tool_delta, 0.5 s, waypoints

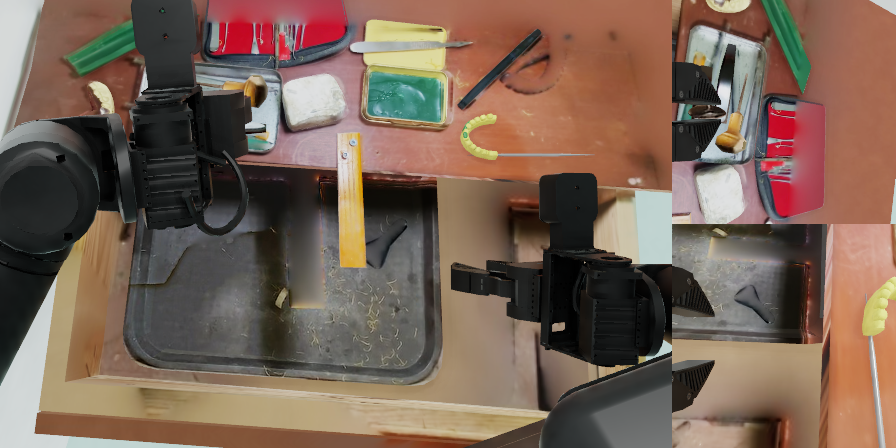R 219 933 17, -30 94 14, 95 29 7, 42. L -82 805 188, 1 94 33, 100 -3 6, 14. Camera 1056, 5 100 8, 100 -5 0

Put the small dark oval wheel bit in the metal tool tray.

R475489569496506502501 L514438539505494494486
